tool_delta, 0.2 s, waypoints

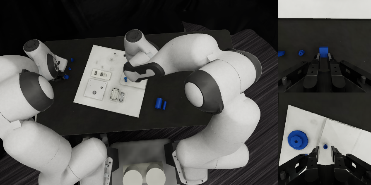R -30 1021 457, -1 100 -1, 7 -1 -100, 28. L -449 1049 431, 3 100 -1, -23 0 -97, 16. Camera 1091, -1 95 30, 100 1 0

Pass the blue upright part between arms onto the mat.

R501502499500500500501 L493500511500498501484
